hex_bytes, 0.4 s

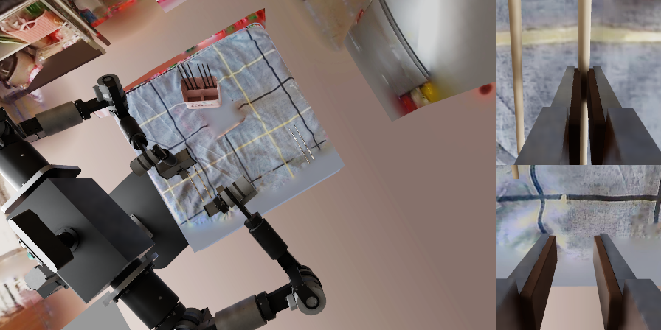R -82 1228 -83, 0 100 0, 87 0 50, 19. L -271 1368 22, 13 97 -22, -87 0 -50, 3. Camera 1387, 0 100 4, 100 0 0

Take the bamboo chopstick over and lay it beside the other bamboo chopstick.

800800800800800800BBB7F98068028037FD7EBC29
